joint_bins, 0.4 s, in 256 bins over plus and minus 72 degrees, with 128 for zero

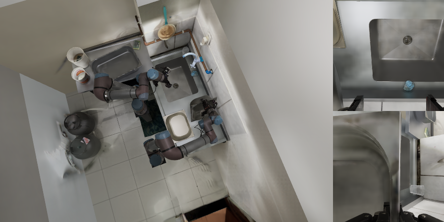R joints 94 -68 85 -111 -38 7, 619 97 259, -1 79 -62, 1 62 79, 11. L joints 71 -127 112 -101 -81 -16, 368 349 387, 48 0 -88, 0 100 0, 88. Camera 161 -149 1784, 6 17 -98, 94 -34 0

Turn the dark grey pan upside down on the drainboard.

123 133 124 168 152 86 0 128 128 128 128 128 128 255
